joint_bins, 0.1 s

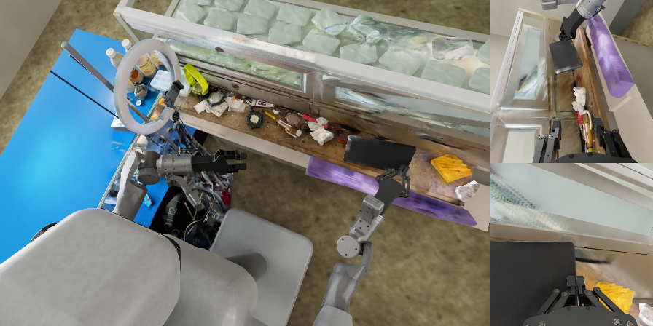R joints -18 16 -3 -88 -6 -25 -27, 463 -354 138, 95 -23 23, -29 -92 28, 3. L joints 25 20 -3 -123 38 -44 -42, 324 52 178, 44 -87 -21, -36 4 -93, 43. Camera 181 -165 940, 18 26 -95, 38 -91 -18

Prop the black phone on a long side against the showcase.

133 125 128 134 130 126 126 0 128 128 128 128 128 128 128 153
